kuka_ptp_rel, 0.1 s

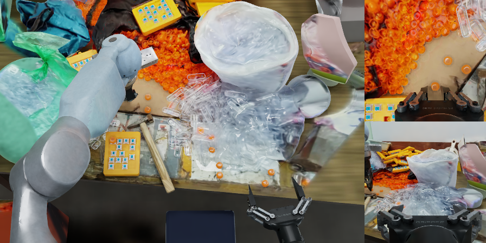R joints -96 77 33 128 9 -15 -4, 420 -205 143, 95 17 -28, 18 -98 2, 104. L joints -27 -86 103 -27 -60 39 47, 708 165 19, 16 8 -98, -89 -43 -18, 27. Camera 127 6 1205, 39 0 -92, -1 -100 0

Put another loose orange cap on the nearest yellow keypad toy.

L: PTP_REL {A1 0.03, A2 -0.01, A3 0.06, A4 0.03, A5 0.04, A6 -0.17, A7 0.08}
L: GRIP(11.8)
